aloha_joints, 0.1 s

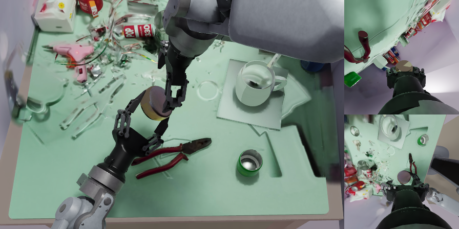R joints 52 79 -109 84 -102 22 44, 498 -4 204, -5 27 -96, -100 -8 3, 101. L joints 82 -77 -12 -94 -145 22 5, 495 10 146, 84 -53 10, 35 68 65, 77. Camera 89 -17 1030, 39 -1 -92, -2 -100 0
[1.439, -1.349, -0.218, -1.647, -2.530, 0.379, 0.089, 0.75, 0.907, 1.373, -1.904, 1.466, -1.787, 0.387, 0.771, 1.00]

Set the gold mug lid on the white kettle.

[1.437, -1.348, -0.219, -1.644, -2.529, 0.380, 0.092, 0.58, 0.902, 1.368, -1.905, 1.469, -1.791, 0.383, 0.766, 1.00]
